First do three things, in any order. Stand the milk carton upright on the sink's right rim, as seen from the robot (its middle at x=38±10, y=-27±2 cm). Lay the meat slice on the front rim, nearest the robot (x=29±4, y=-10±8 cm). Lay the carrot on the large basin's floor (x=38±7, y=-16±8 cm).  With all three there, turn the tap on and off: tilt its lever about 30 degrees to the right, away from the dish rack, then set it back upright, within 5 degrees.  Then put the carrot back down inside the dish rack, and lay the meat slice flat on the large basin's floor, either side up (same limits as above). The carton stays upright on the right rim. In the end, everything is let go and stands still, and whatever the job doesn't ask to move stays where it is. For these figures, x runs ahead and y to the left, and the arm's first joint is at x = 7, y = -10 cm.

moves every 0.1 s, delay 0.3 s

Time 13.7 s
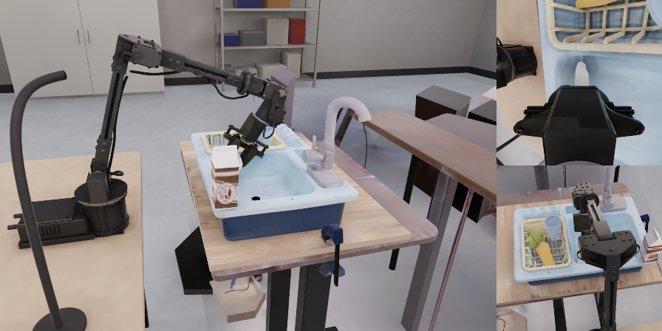C525 R491582432447584486419445480018

R500499501500500500495
R500500500500500500495
R500499500501500500495
R500499501500500500495
R500500500500500500495
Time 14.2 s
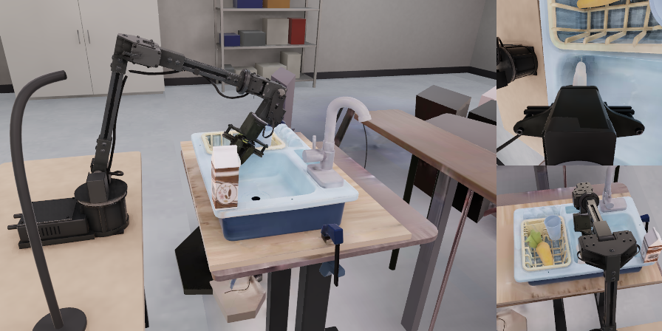C525 R491581432447584486419445480008

R500500500500499500506
hold
hold
hold
hold
R500488500
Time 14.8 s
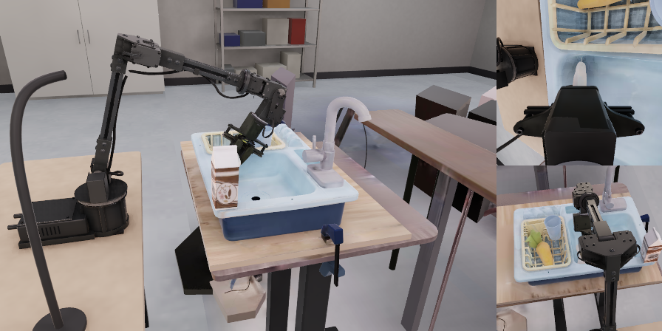C525 R491581432447584487419445480008

R500475500
R501455500
R501441500
R501435500
R500455500502501493500
R500482500502501494500
R499495500
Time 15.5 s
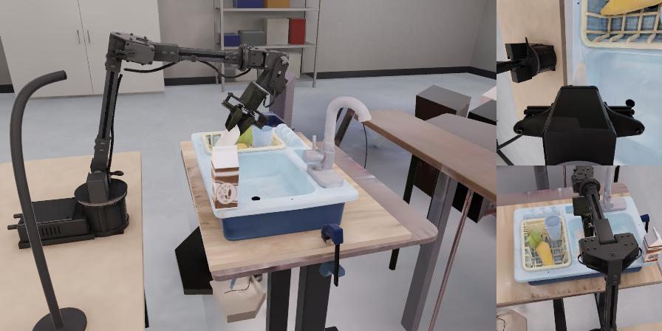C525 R491558432445583486420444480008

hold
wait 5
R499491500501500496500
R499491500501500496500
R500495500
hold
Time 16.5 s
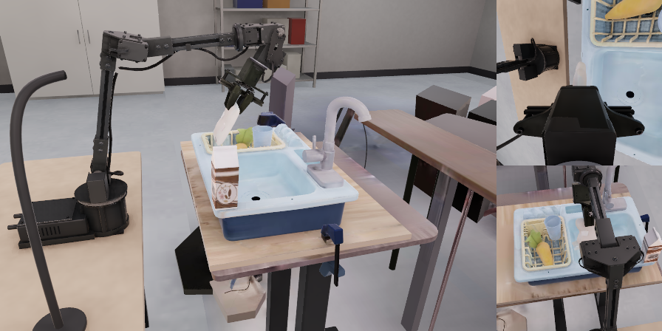C525 R490553432451586488416449479008

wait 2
R494512497498500506500
R488524494496500511500
R483540491494500520500
R483549489492500525500
R488541490493500522500
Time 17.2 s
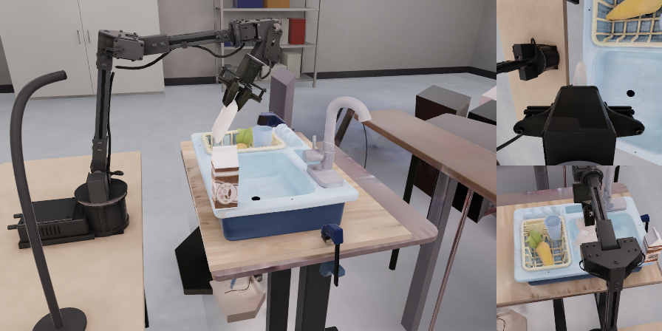C525 R488555432446583487419445480008

R494533492495500518500
R499518494497500509500
R501508495498500503500
R501503495
R501502495
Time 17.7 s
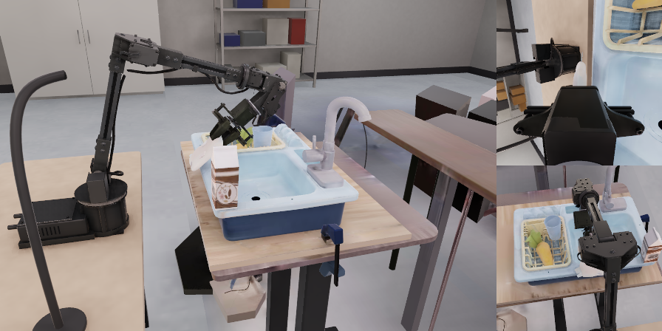C525 R482571430424562481440421485008

R501502495
R501502495
R501502497
R500502498
hold
hold
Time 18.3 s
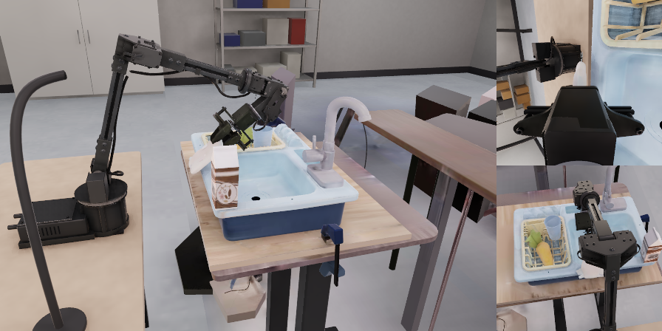C525 R482571429424562480440421486008

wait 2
R500506500499500503500
R501512500498500506500
R505514501499500506500
R509513502499500504500
R508512502499500503500
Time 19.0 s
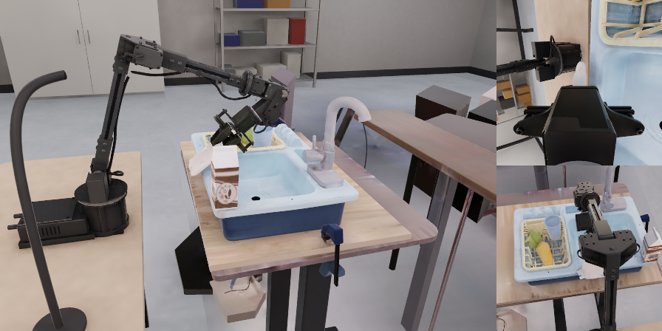C525 R482573429422559480443419487008

R508513502499500502500
R509515502499500502514
R509518502499500502507
R504513501499500503515
R501505501499500502510
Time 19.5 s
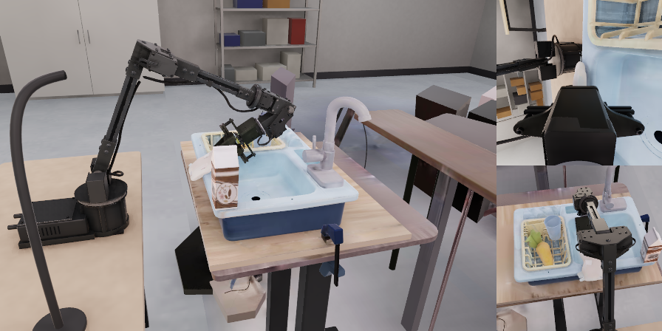C525 R485578429418553478449415487013

R502501501499500500519
R502500501500500499513
R501499501500500499507
hold
hold
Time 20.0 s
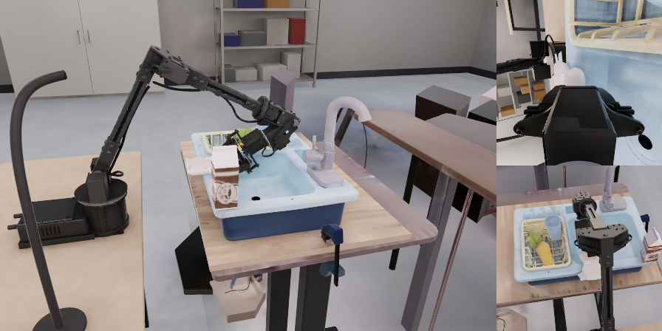C525 R486582430416549478452413488038

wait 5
R512497505502500493505
R524496510504500486505
R521488511504501484505
R514481511504502485500
R505485518503514483500
R497491525504525481500
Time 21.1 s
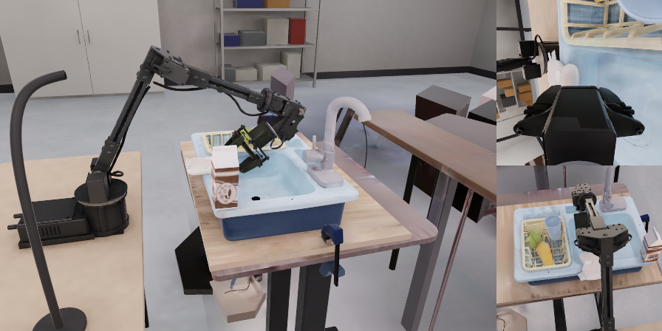C525 R493580431424562480439422486044

R493494529502530480500
R491495530500533479500
R489494533497533478500
R488493534495532478500
R488493536492531480500
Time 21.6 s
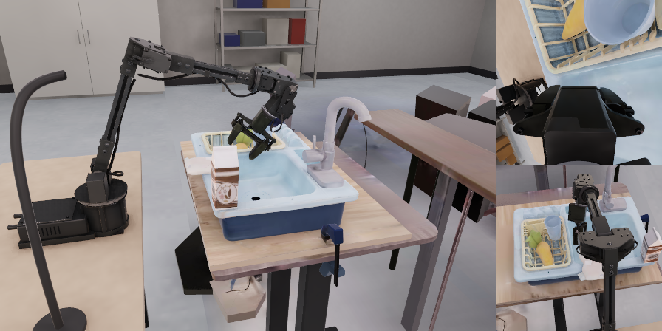C525 R494578442449586508417449521045

R486494536490531482500
R486496534487527484500
R486497533485525487500
R488506525489516492500
R490514519494505496500
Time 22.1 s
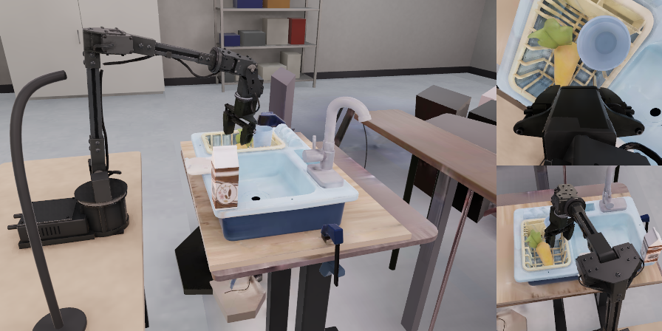C525 R491576457490599509439487578045

R494510509497502499500
R495505503
R497503502
R497503501
R497503501
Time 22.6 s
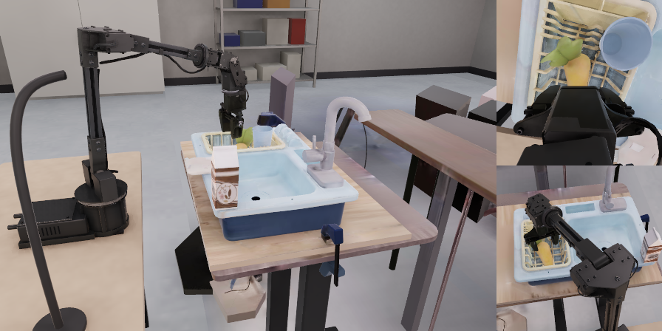C525 R488578463501600500453500588045

R497503501
R497502502
R498501501
hold
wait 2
R500514500
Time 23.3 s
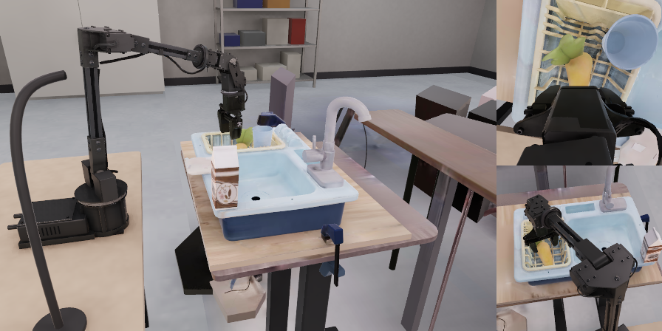C525 R488578464500600499452501588045

R501528499
R501533498
R501531498
R500523498
R500517498
R500511498500501501494
R499508498499501501494
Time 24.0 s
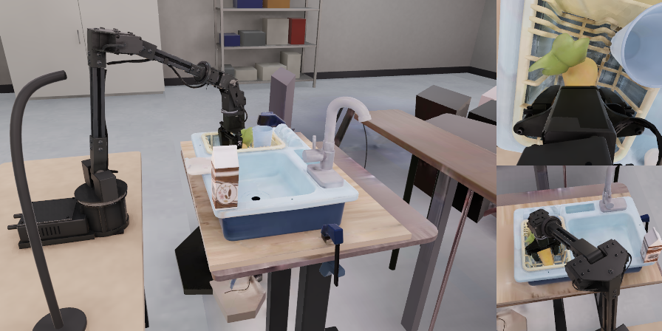C525 R488590464501600500452500588045

R498508497498501502488
R498508497498501502488
R498508496498501502488
R498508497499501502488
R498508496498501502488
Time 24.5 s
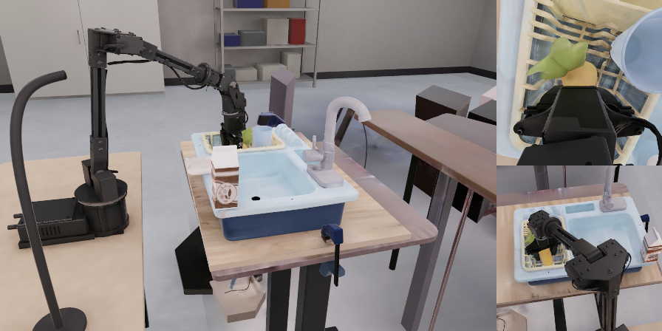C525 R489591465503600502452500588031

R498508497498501502494
R498508497498501502494
R499508497499501502494
R498508496498501502504
R498508497
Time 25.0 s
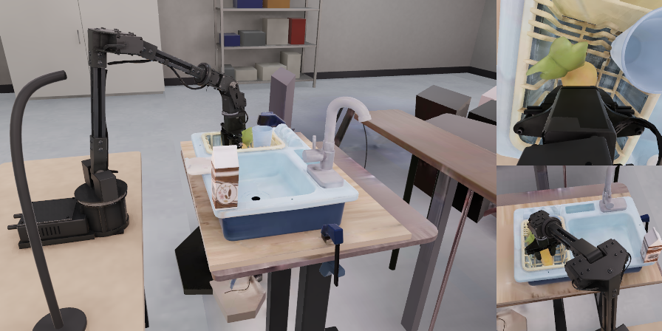C525 R489591465503600502452500588028

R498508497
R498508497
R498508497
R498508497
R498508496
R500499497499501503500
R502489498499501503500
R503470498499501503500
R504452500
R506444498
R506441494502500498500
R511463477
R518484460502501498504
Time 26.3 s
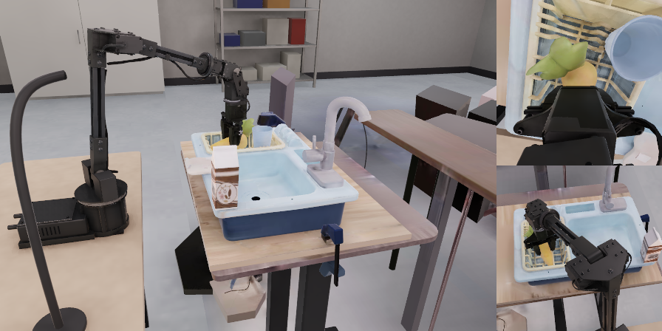C525 R489578464497600497452501588028

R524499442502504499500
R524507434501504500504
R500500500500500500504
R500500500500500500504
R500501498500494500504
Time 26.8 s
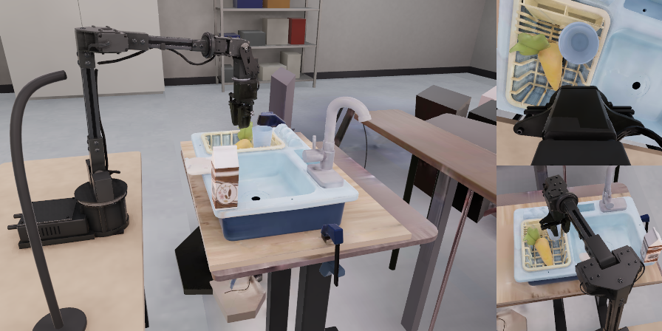C525 R497570447498600498449501586017

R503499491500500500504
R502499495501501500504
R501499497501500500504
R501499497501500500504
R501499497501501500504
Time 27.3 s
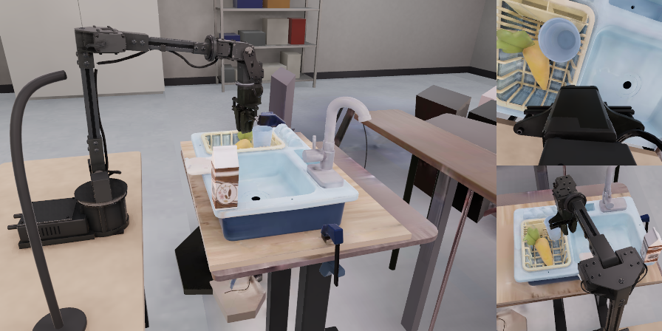C525 R496570447498600498449501586006

R501499498500501500504
R500500499500500500504
hold
hold
R496500512501498499540
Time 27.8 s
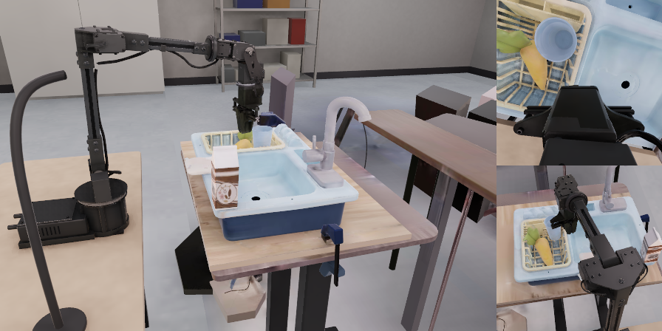C525 R497570446498600498449501586000

R491501523501496499540
R485502535502494500535
R480503546502491500515
R482503542502491500505
R485503534501493500500
R491502520501497500500
R495502510
